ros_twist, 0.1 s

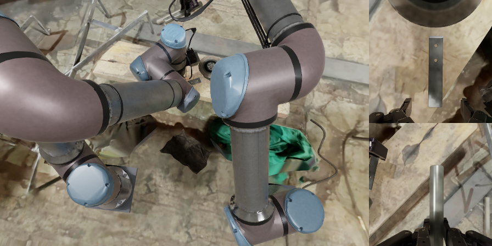R 690 104 320, 0 0 -100, 79 62 0, 23. L 437 114 176, -1 0 -100, -90 -43 0, 78. Camera 1 42 1030, 30 2 -95, 11 -99 2

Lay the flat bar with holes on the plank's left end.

right_twist: {linear: {x: 0.000, y: 0.000, z: 0.000}, angular: {x: 0.00, y: 0.00, z: 0.00}}
right_gripper: {position: 0.000}
left_twist: {linear: {x: 0.004, y: -0.009, z: -0.005}, angular: {x: 0.00, y: 0.00, z: 0.00}}
left_gripper: {position: 0.038}
